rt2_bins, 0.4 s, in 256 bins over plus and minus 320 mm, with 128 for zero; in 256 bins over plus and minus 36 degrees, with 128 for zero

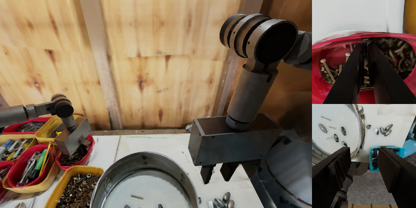R 450 -136 300, 1 1 -100, 12 -99 -1, 41. L 700 351 53, 0 0 -100, -97 25 0, 6. Base. Camera 253 2 638, 82 1 -57, 0 -100 -1

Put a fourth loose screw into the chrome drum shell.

0 128 128 128 128 128 128 111 127 129 133 129 129 127 255 128 128 128
